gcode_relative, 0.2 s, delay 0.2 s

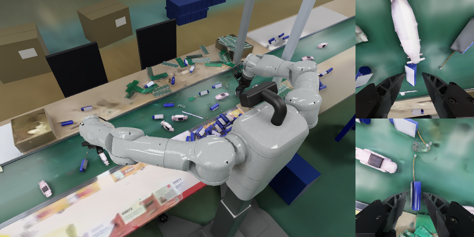R 475 -445 20, 14 4 -99, 26 -97 0, 39. L 572 462 20, 35 0 -94, 16 99 6, 41. Camera -264 496 1050, 56 -35 -75, -53 -85 0

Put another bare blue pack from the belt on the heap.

T1 G91 G1 X-0.3 Y0.8 Z-0.5 A0.2 B-0.1 C0.0 S39.2
T2 G91 G1 X0.0 Y0.0 Z0.0 A0.3 B0.1 C0.0 S41.9
